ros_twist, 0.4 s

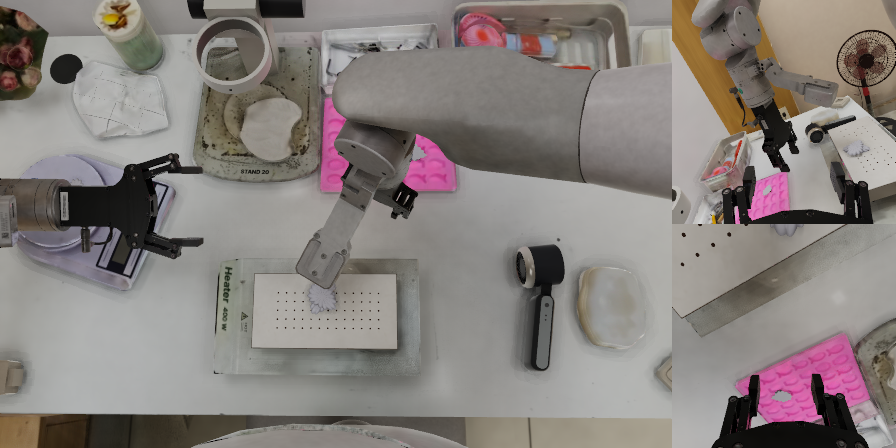R 361 -34 137, 0 0 -100, 47 88 0, 48. L 321 172 253, -1 -100 0, -94 1 -34, 69. Camera 146 -9 878, 24 4 -97, 0 -100 -4

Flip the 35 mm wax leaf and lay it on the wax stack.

right_twist: {linear: {x: 0.089, y: -0.048, z: -0.059}, angular: {x: -0.01, y: 0.01, z: 0.06}}
right_gripper: {position: 0.047}
left_twist: {linear: {x: 0.000, y: 0.000, z: 0.000}, angular: {x: 0.00, y: 0.00, z: 0.00}}
left_gripper: {position: 0.071}
